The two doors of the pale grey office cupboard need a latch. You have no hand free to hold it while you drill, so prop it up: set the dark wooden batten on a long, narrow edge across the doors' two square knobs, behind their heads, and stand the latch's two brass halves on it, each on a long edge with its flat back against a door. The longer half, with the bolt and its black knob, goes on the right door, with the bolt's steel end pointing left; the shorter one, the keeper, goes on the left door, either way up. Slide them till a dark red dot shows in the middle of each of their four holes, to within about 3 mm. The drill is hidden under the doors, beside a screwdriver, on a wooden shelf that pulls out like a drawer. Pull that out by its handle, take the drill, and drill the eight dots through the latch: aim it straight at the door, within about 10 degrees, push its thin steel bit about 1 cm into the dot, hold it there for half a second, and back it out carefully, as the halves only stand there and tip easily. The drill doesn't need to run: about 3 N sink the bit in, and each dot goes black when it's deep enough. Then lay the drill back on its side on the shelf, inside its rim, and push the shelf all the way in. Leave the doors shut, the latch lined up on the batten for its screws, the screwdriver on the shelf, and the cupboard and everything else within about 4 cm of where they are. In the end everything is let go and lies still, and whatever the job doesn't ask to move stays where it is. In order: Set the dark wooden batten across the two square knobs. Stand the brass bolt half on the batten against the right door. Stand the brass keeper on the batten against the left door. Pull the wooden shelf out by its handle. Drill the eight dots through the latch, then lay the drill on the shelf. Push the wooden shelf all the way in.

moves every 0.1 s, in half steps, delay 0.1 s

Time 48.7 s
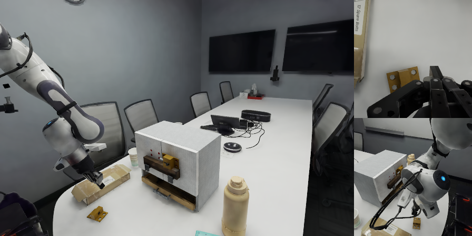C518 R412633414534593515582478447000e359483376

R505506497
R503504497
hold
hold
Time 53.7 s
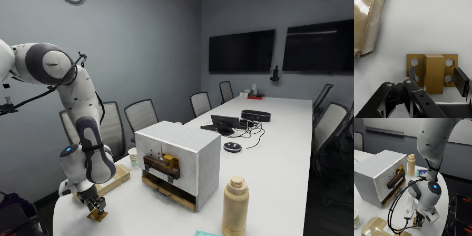C518 R403663408506599516593500463057e404499376

R503514505e514514498
R503514503
R502512501
R501510502
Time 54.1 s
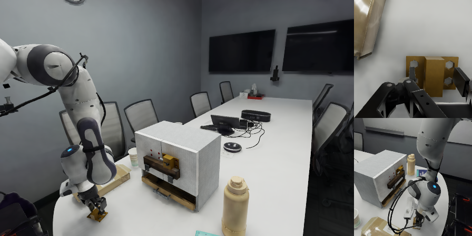C518 R403664409506599516594500465057e405500376

R497506503
R497502503
hold
hold
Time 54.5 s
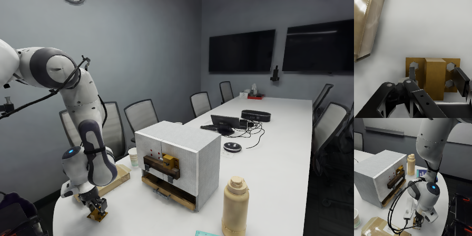C518 R403665409505599516594501465057e406501376

R499496498
R499496498
R499496498
R499496498
R499496498
R499496498
R499496498
R499496498499502498460
R499496498499502498460
R499496496499500498460
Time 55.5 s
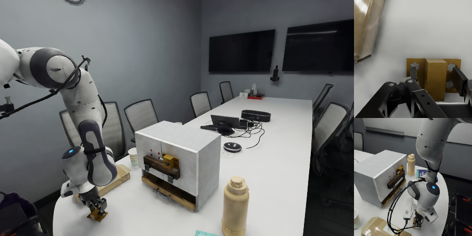C518 R403665409505599516593501464048e406501376

R501496496499500498460
R501496496499500498466
R503496497499500498475
R503496497499500498475
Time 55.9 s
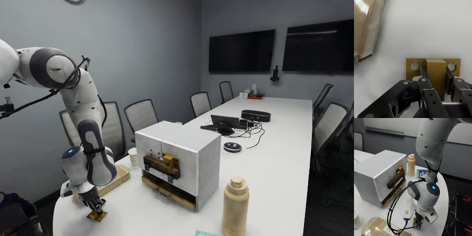C518 R403665409505599516593501464026e406501376

R502496499499500498475
hold
hold
hold
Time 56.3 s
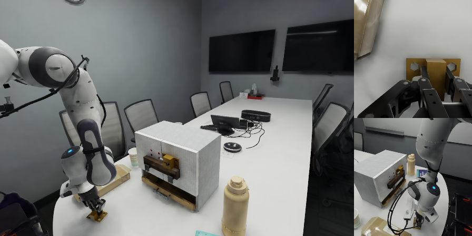C518 R403665409506599515594500465026e405501376

hold
R502488501
R500476500
R509450504500502500490
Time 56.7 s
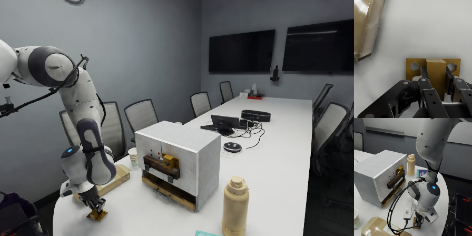C518 R403664409506599516593500464026e404500376

R515424511499504498490
R545404532501510489490
R571392550503516479490
R577384558510520466490
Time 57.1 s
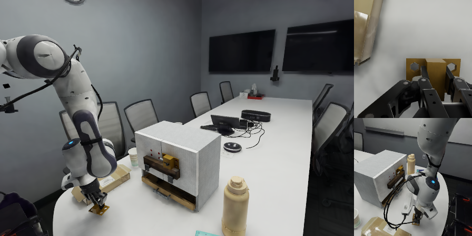C518 R408655411510598515592497460026e398493375

R571382560514522459490e365424490
R551382547523524453490
R547382531529526445490
R543384514534524441490
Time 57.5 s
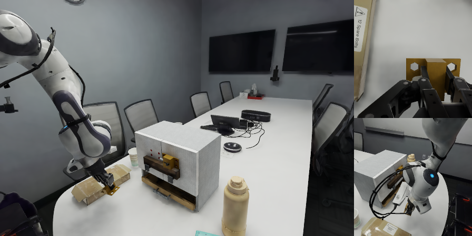C518 R419638422531593521584483449026e380482374

R540384502538524440490
R539386498545520441490
R539388500549516442490
R544394503554508445490
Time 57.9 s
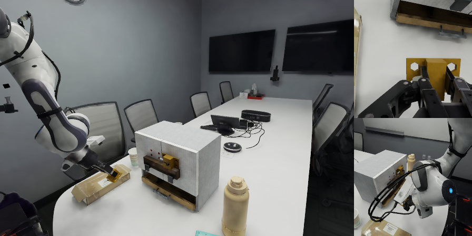C518 R423624424556577530572471437026e370472366

R548400510559502448490
R558410516562494451490
R564418523565490454490
R576432530566482460490
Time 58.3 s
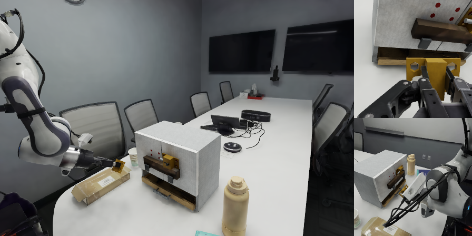C518 R432608423577544545560472425026e365469361

R584446538567474462490
R595466541564468469490
R604484543561464472490
R599500540551466481490
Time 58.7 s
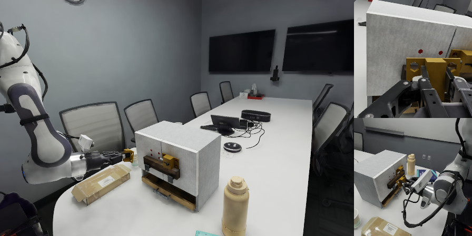C518 R444597425578511562563485423026e365474368

R590512543542466485490
R574520545532470490490
R562522546527472491490e506620577
R551528545521476494490e497614567
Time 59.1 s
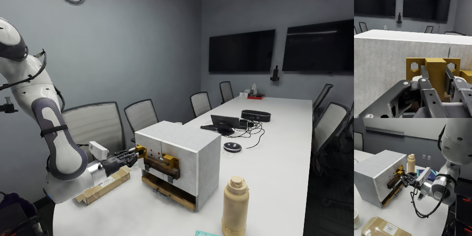C518 R457595427570491571570495429026e368487379

R543532547517478495490
R529538548512480497490
R522542546508482498490e486594543
R514540540506486498490e480582536
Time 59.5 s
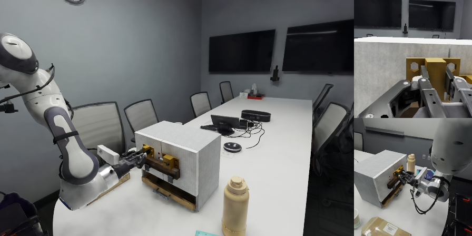C518 R464597431566485574574499433026e368498386

R511534534504488499490
R505528528502492499490
R503524520502494499490
R506520515e491536513
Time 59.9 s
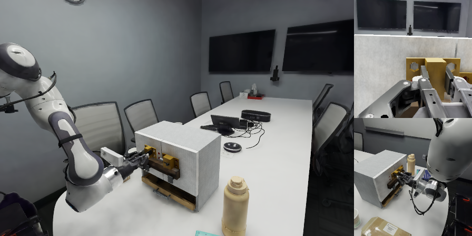C518 R465599433563483576577498436026e366504388

R507518513
R505518513
R505518511
R504516507
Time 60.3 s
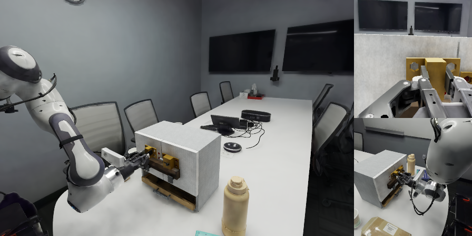C518 R465600435563483576577499436026e365506389

R503510503
hold
hold
R499494498
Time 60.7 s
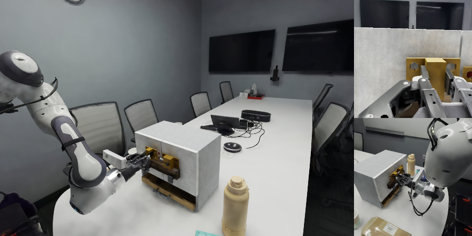C518 R466602435562483577578499437026e365509390

R499494498
R498496499
R498496499
R498496499
R498496499
R499496496
R499496496
R502498499
R502502501
R508508506499500502490
R513514511499500504490e489518505
R517518516e486526508
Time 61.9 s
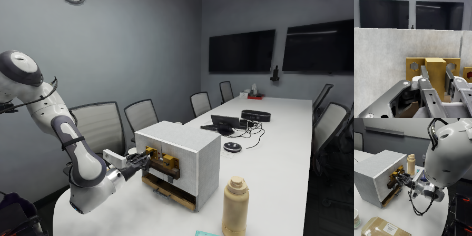C518 R466602435562483577578499437026e364509390

R518518520499498504490
R513518519
R510522516
R507522513e476546512
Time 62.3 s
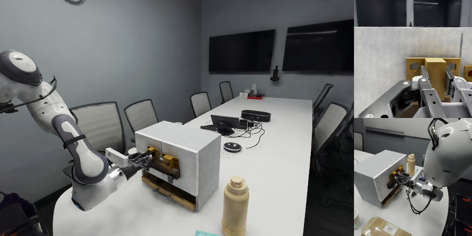C518 R468603437564485576577502436026e363509390

R507522511e474548513
R505520511
R504520514499496496490
R505518511
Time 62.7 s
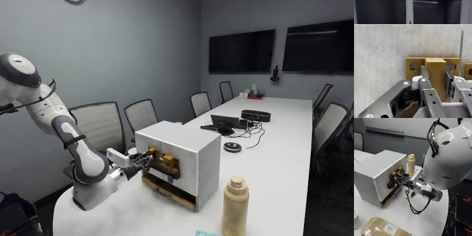C518 R468604438564486576577502436026e362511391

R506514509
R506512507
R506512507
R505512505
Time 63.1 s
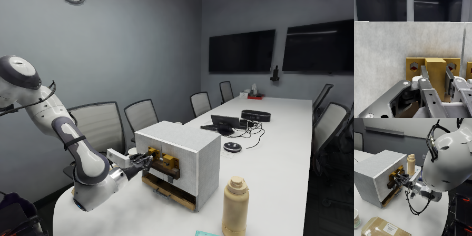C518 R469604438563485576577501436026e361513391

R503510503
R501506502
hold
hold
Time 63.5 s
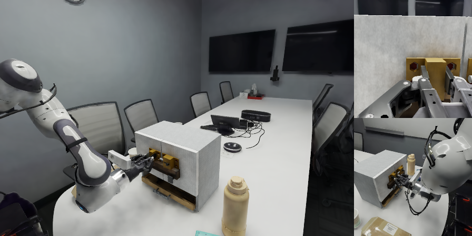C518 R469606439562485577578501437026e361516392

hold
hold
hold
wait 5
R499496498500500500525
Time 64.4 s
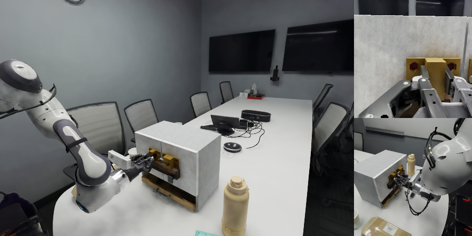C518 R469606439562485577578500437026e360516392

R499496498500500500525
R499496498500500500525
R498500499500500500517
R496502499499500502508
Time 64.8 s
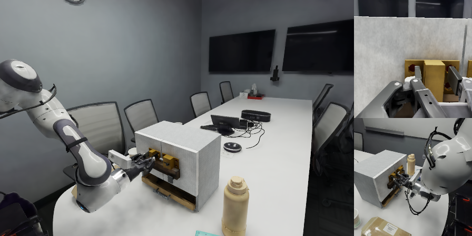C518 R470606439562485577578500437047e360516392

R496502499
R496502499
R496504501
R496504501
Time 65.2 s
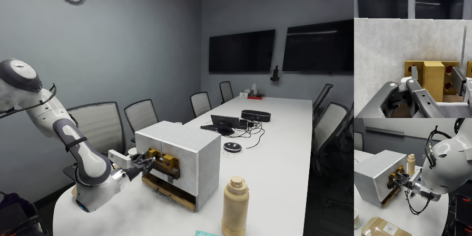C518 R469605439563485577578501437051e360515392

R496506501
R499506502
R501506502
R494500493
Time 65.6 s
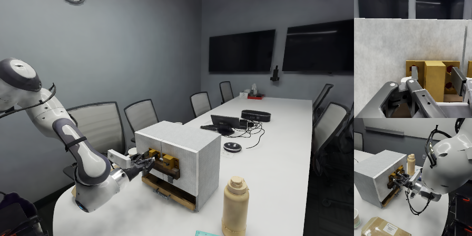C518 R469605439562485577578501437051e360515392

R490496486
R480488472
R470480462e467486492
R462474456e460482490
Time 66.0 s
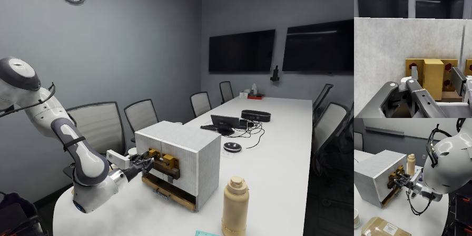C518 R468605437563487577578501437051e359514391

R459468453
R470476454508506506478
R481486457510512516478
R490502463513520526481
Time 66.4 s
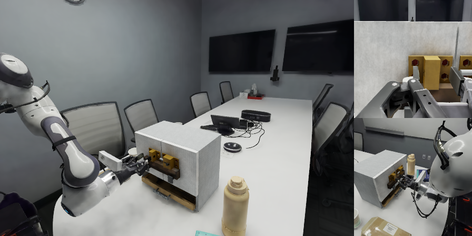C518 R462605431563489577577503437043e355510390

R498516468513526534491
R500526469515532542500
R504532468515536548500
R507538463516540554500
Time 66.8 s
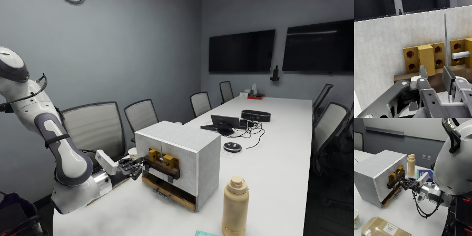C518 R459609427571498570569518430029e355504387

R508542459517542558500
R509546456518546561500
R509550456517546564500
R510556460517548564500
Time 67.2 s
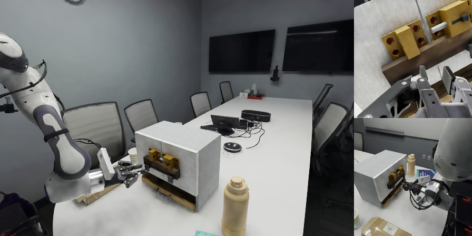C518 R458617422581517556547540421029e361494383

R511558464517548564500
R512564468515548564500
R511570470515546564500
R515576478515546566500
